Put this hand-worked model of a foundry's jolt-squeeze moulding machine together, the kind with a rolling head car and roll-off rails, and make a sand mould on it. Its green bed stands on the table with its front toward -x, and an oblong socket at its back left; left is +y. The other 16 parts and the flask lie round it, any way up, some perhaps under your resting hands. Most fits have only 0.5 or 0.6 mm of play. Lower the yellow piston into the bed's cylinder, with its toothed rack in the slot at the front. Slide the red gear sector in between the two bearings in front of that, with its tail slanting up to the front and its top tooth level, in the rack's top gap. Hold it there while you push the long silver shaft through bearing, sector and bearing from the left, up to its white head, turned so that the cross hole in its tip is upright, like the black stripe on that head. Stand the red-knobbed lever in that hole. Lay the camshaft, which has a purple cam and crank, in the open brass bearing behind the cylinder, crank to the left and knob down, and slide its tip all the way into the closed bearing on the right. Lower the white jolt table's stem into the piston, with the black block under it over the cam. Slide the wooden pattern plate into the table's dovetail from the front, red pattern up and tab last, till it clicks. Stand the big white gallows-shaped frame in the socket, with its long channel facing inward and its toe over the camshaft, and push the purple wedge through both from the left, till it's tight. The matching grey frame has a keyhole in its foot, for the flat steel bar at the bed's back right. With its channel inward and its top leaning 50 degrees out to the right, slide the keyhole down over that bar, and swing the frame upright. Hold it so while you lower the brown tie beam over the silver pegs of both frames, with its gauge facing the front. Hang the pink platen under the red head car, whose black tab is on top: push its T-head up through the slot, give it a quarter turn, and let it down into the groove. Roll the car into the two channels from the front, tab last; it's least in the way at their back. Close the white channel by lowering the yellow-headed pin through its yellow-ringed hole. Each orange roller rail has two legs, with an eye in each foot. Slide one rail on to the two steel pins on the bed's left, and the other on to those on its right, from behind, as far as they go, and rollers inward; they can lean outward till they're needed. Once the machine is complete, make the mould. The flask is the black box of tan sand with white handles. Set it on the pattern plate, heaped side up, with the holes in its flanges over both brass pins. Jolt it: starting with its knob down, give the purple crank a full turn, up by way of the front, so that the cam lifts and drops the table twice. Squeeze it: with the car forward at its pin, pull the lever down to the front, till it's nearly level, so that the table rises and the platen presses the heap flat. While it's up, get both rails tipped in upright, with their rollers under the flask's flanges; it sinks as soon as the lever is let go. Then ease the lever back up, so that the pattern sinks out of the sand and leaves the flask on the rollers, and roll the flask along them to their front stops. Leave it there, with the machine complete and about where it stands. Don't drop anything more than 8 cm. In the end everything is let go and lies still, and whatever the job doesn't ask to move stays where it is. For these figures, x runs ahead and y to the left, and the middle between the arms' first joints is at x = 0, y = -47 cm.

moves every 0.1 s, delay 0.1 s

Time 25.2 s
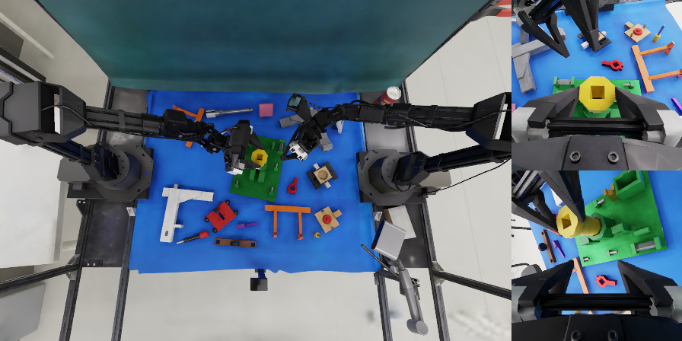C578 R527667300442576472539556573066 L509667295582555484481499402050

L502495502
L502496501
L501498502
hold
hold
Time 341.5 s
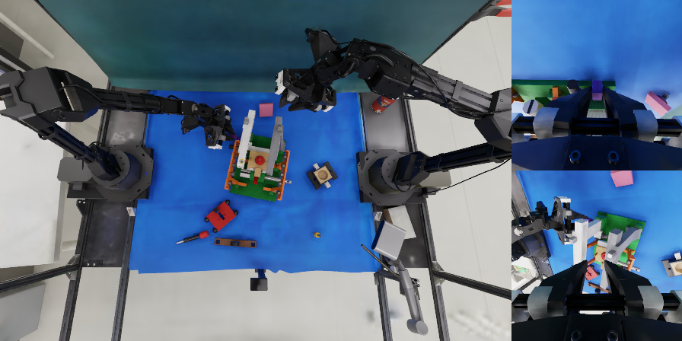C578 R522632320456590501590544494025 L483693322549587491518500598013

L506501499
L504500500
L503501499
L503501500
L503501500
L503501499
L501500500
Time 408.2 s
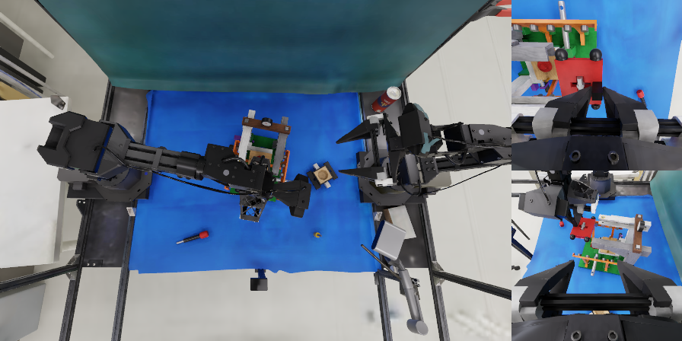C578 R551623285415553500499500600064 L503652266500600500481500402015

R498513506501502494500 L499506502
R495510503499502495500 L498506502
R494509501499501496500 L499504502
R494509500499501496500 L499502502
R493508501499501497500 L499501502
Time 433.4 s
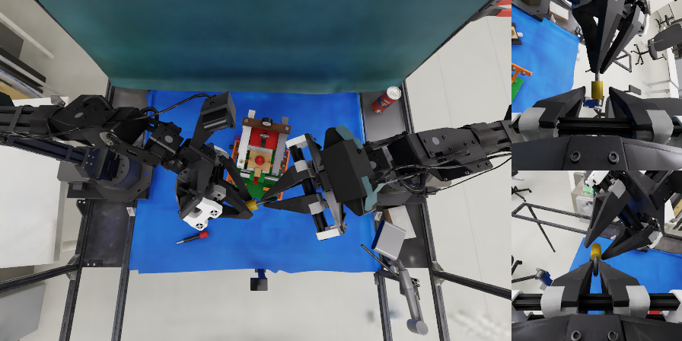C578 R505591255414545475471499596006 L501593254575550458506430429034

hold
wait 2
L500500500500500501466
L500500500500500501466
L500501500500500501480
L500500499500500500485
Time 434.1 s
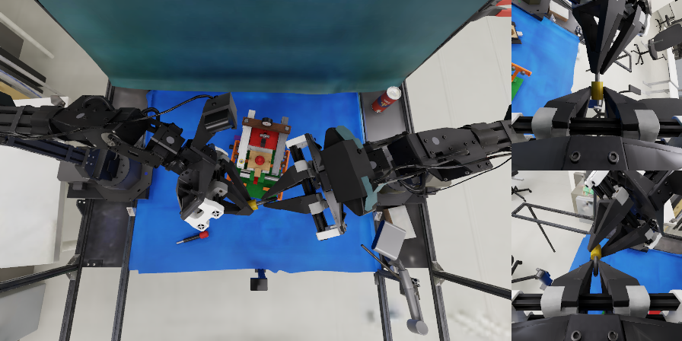C578 R505591255414545475471499596006 L501593254575551458507430429016

L500500500500500500485
L500500499500500500485
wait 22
R500499500500500500516
R500500500500500500516
R500500500500500500512
hold
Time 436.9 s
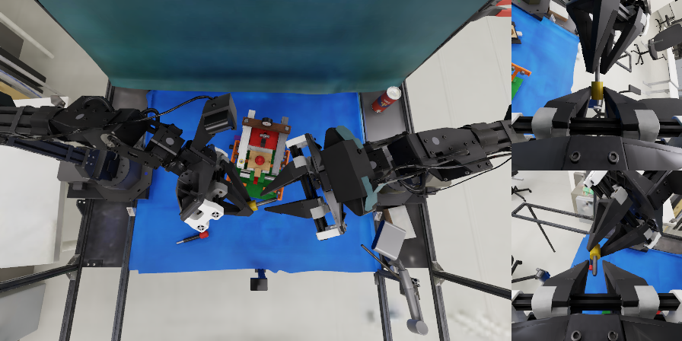C578 R505591255414545475471499596020 L501593253575551458507430429016

hold
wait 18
R512494504 L501512501509504501490
R524488507 L502523502518508502490
R538495518500502499500 L502537504529513505490
R545507529501505497500 L502547507537517507490
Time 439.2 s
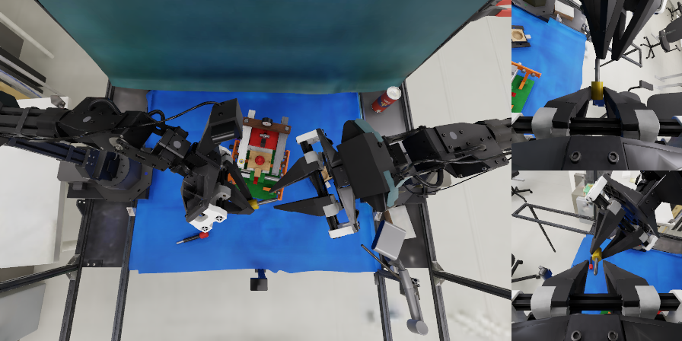C578 R511587257414544475471499596020 L501598255572558461503442419016

R545528538502509495500 L499552511542522510490
R544543541502511493500 L497553515543524511490
R542554540501511492500 L495549521543525513490
R542558538501511492500 L495545525543525515490
R541561535500511492500 L493538527542525517490
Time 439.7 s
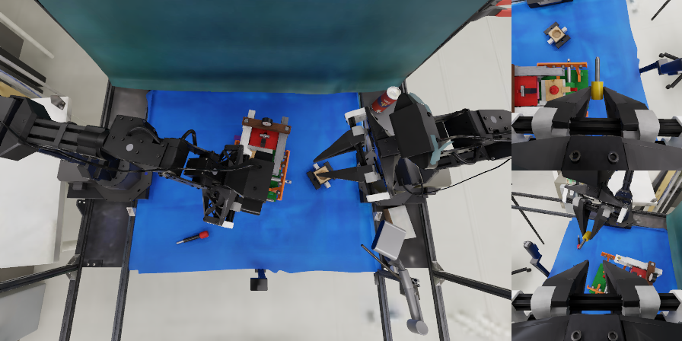C578 R532599273414550487484498599020 L501622262550585487474501404016

R541563532500511492500 L492534529541525518490
R534558525500510493500 L491526531539525520490
R529553520500508493500 L491521532539524522490
R520541514500506495500 L490515533538522524490
R514534511500505495500 L490509532538522525490
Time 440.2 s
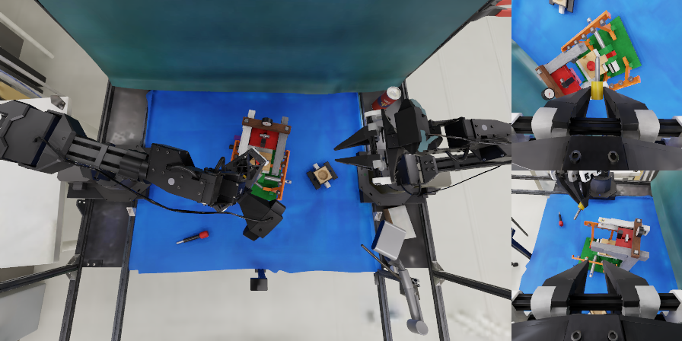C578 R549620285417555500498498600020 L498636275524592529431538438016

R506523505500502496500 L490502530537520528490
R501515502500501497500 L491496528537518529490
R499511501 L491490524536515531490
R498510500500500497500 L492485520535514531490
R498510500500500497500 L492490513528509525490
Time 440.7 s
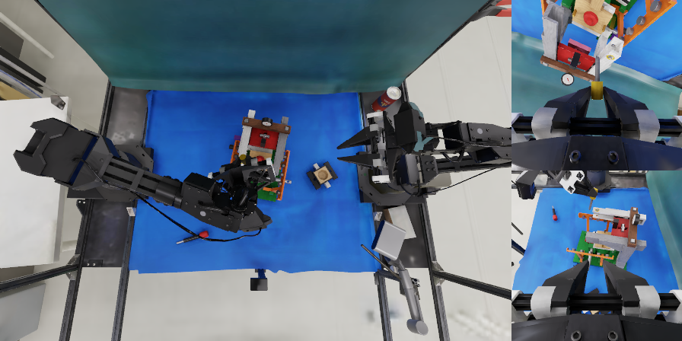C578 R552624287417556502501498600020 L495638288502570572403519484016

R498510501500500497500 L494498508522505518490
R498508500 L496505504513502509490
R498506500 L495510502507501504490
R499503500 L495507502503500502490
L496502500
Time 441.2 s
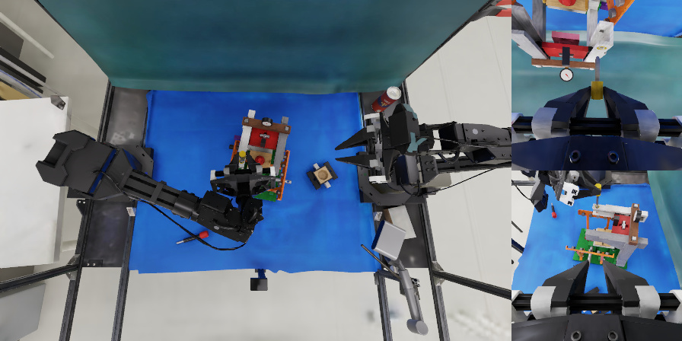C578 R551626287419558502501498600020 L494640290494552585400500493016

L496499501
L496499500
L496498500
L496497500
L496497501
L498497500
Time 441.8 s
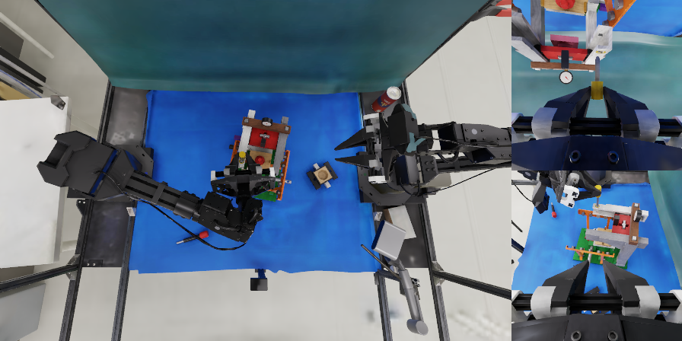C578 R551627287419558502501498600020 L494641290494551586400499493016

L498497501
L499497501
L499497500
L500497500
L500497500
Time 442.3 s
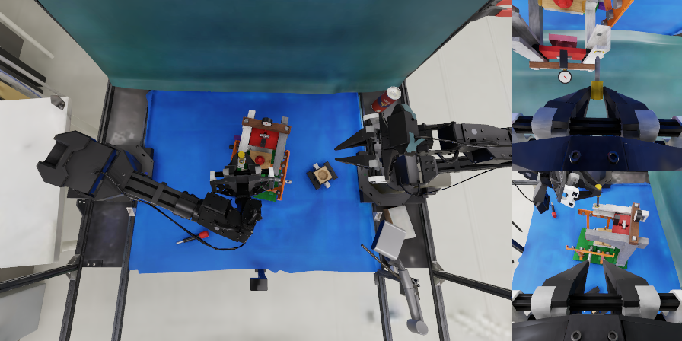C578 R551627287419558502501498600020 L493641291494550586400499493016

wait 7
L499501500
L498502499
L498504499
L499507499
L499506499
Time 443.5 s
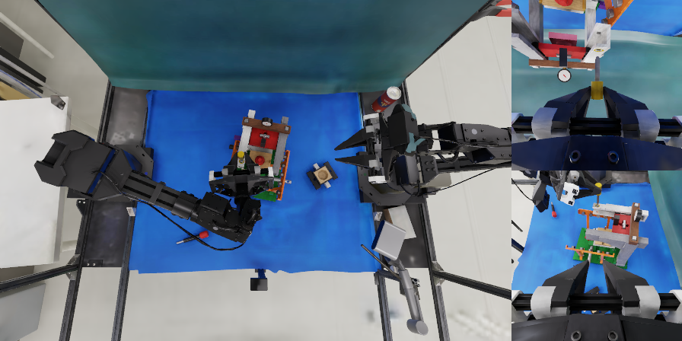C578 R551627287419558502501498600020 L493641291494550586400501493016

L499505500
L499504499
L499503499
L499503500
L499504499
L499503500
L500502499
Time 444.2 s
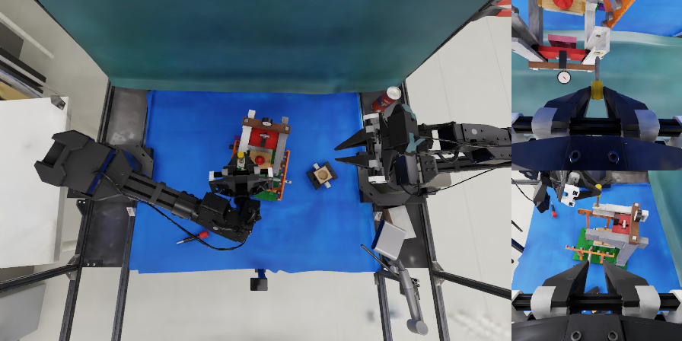C578 R551627287419558502501498600020 L493641291494550586400500493016

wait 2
L500501499
L500502499
L500503499
L500504500
L500504500
L500505500
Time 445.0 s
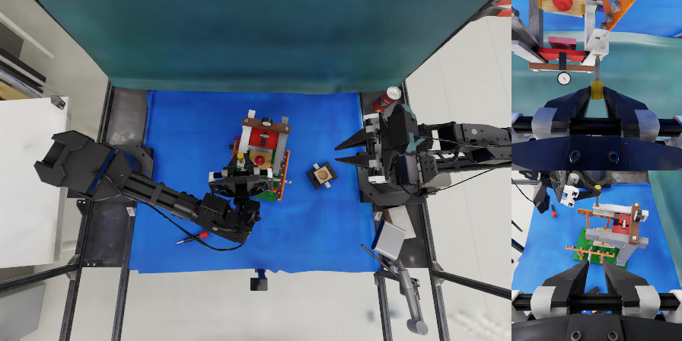C578 R551627287419558502501498600020 L492642290494550586400500493016

L501506500
L501505501
L501506500
L500507500
L500506500
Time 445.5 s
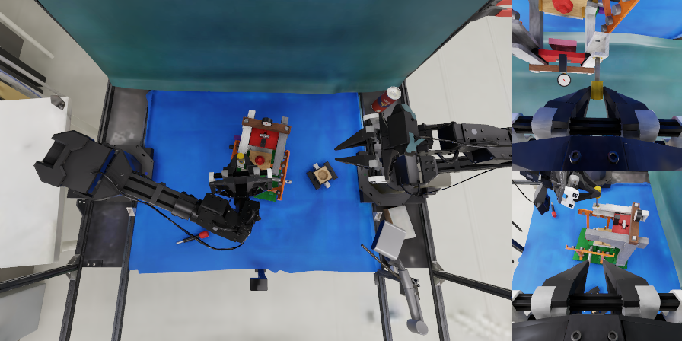C578 R551627287419558502501498600020 L492643290494551586400501493016

L500505500
L501505500
L500504501
L500505501
L500504500
L501503500
L501502500
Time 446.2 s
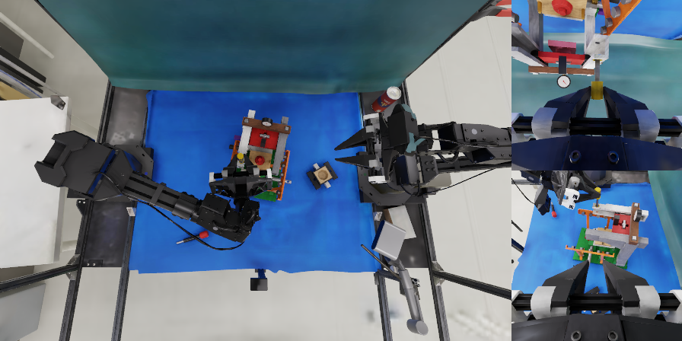C578 R551627287419558502501498600020 L492644290494550586400500493016

hold
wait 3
L500502500
L500506500
L500508500
L500510500
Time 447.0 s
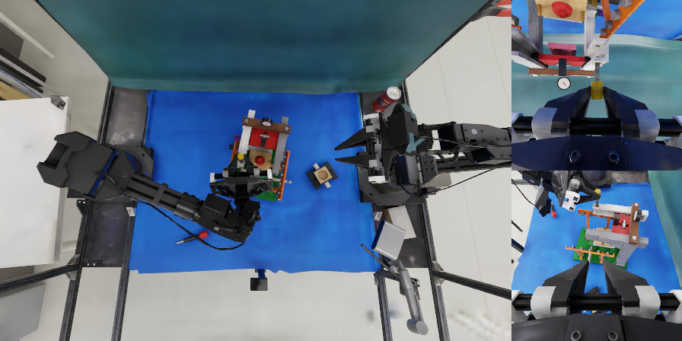C578 R551627287419558502501498600020 L493645290494550586400500493016

L500510500
L499509500
L499508500
L499508500
L500508500
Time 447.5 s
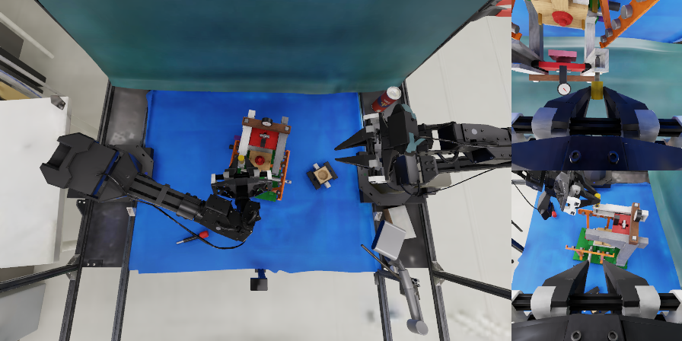C578 R551627287419558502501498600020 L493649290494550586400500493016

L500507500
L499507501
L499506500
L499504501
L499503500
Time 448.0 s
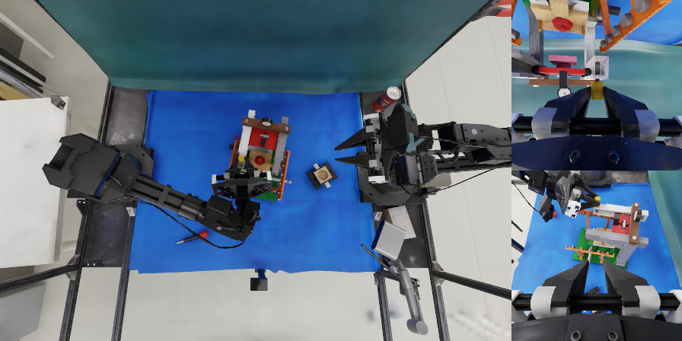C578 R551627287419558502501498600020 L493651290494550586400500493016

L499502500
hold
hold
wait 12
L500500500500500500514
L501500499500500500514
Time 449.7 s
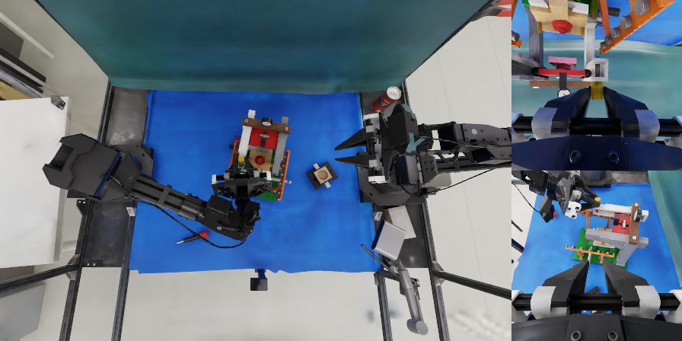C578 R551627287419558502501498600020 L493651290494550586400500493016

L501500500500500500511
hold
hold
hold
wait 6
L501494491500500500513
